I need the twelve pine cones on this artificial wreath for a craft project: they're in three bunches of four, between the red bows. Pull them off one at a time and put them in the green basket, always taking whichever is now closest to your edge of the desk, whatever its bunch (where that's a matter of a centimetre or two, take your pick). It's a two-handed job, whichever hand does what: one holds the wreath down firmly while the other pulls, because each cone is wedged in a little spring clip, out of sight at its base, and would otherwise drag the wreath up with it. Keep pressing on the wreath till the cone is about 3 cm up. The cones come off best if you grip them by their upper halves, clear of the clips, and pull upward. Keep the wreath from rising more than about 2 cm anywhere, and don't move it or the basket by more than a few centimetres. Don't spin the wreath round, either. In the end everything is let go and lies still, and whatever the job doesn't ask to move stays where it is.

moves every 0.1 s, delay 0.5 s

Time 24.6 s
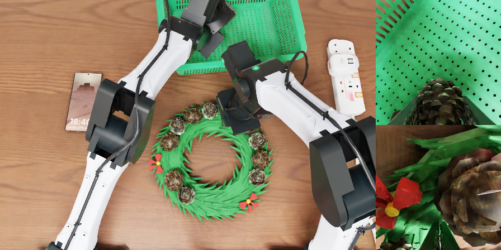C571 R527714326480598496534504406000 L518715389528581552572518433031

R543564450480498477500 L500506506
R543564451481498477500 L500506504
R543564451481498477500 L500503503
R543564450480498477500 L500500502
R543564451481498477500 L500499502
R543564451481498477500
R543564450480498477500
R543564450480498477500 L500500501501500500520
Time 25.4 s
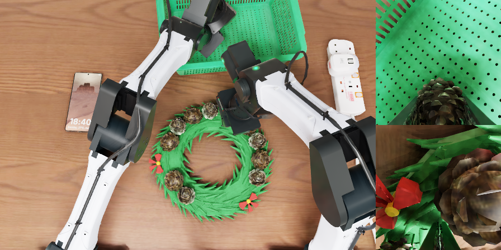C571 R527714326480598496534504406000 L518716390526581552573519434031

R543564451481498477500 L500500501501500500520
R543564451481498477500 L500500501500500500516
R543564450481498477500
R543564450480498477500
R543564450480498477500 L499502499
R543564451481498477500 L498496496
R543564451481498477500 L497490494
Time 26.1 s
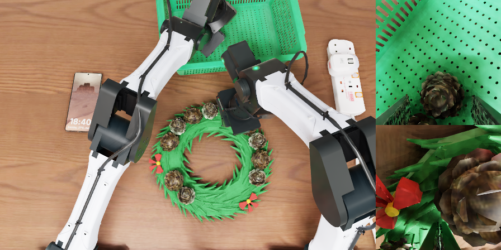C571 R527714326480598496534504406000 L518716390526580554573520434049

R543564450480498477500 L494471488
R543564450480498477500 L491451482
R543564451481498477500 L483427471498493498500
R543564451481498477500 L477408465498486496500
R543564450480498477500 L466412454497479494509
R543564450480498477500 L456427446495474494509
